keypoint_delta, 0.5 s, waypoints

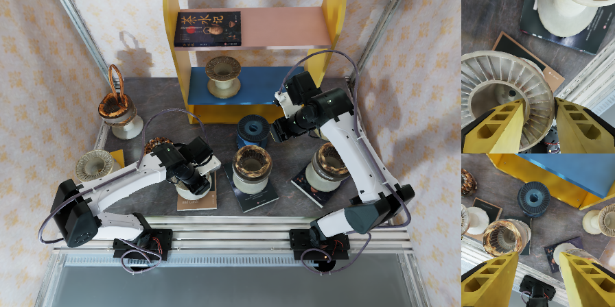R 163 667 448, -16 92 35, 90 0 43, 56. L -118 824 343, 18 97 14, 64 -2 -76, 37. Camera 949, -1 87 48, 100 1 0

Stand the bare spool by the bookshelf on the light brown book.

R502500501494500496502501501 L501515500479500534527498477
